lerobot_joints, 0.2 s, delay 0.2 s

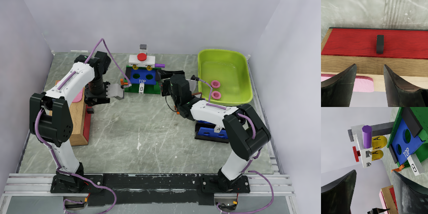R joints 36 98 54 25 21 97, 428 -33 190, 93 22 -30, -29 -7 -95, 58. L joints -15 104 88 -73 -6 72, 332 274 135, 4 11 -99, -100 -7 -5, 45. Camera -178 0 946, 51 -3 -86, -1 -100 4
{"right_j1.pos": 36.0, "right_j2.pos": 98.3, "right_j3.pos": 53.6, "right_j4.pos": 25.1, "right_j5.pos": 21.2, "right_j6.pos": 96.8, "right_grip.pos": 64, "left_j1.pos": -14.9, "left_j2.pos": 104.0, "left_j3.pos": 87.8, "left_j4.pos": -72.7, "left_j5.pos": -6.5, "left_j6.pos": 71.7, "left_grip.pos": 50}

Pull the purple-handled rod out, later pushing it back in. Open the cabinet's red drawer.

{"right_j1.pos": 34.6, "right_j2.pos": 102.7, "right_j3.pos": 54.8, "right_j4.pos": 34.2, "right_j5.pos": 21.8, "right_j6.pos": 98.1, "right_grip.pos": 64, "left_j1.pos": -15.5, "left_j2.pos": 104.8, "left_j3.pos": 86.2, "left_j4.pos": -74.6, "left_j5.pos": -6.5, "left_j6.pos": 71.1, "left_grip.pos": 50}
